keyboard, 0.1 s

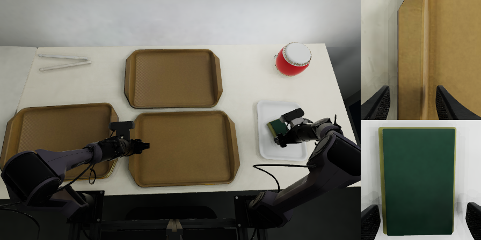R 457 907 286, -8 97 22, 92 -1 39, 84. L -167 901 237, 8 95 29, 99 -10 5, 47. Camera 942, 2 93 36, 100 -2 0

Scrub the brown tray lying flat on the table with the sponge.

R> a1 f1 x1 L> x1
